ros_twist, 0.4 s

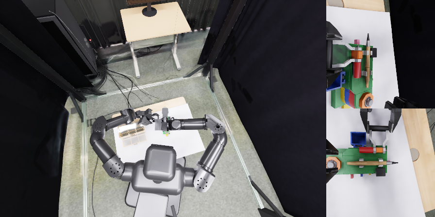R 365 -28 195, 23 -8 -97, 8 -99 10, 19. L 450 52 117, 9 -85 -52, -100 -9 -1, 45. Camera 66 -6 1294, 38 2 -92, 8 -100 2

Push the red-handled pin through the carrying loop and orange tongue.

right_twist: {linear: {x: -0.002, y: 0.000, z: 0.003}, angular: {x: 0.00, y: 0.00, z: 0.00}}
right_gripper: {position: 0.018}
left_twist: {linear: {x: -0.001, y: 0.001, z: 0.001}, angular: {x: 0.00, y: 0.00, z: 0.00}}
left_gripper: {position: 0.004}
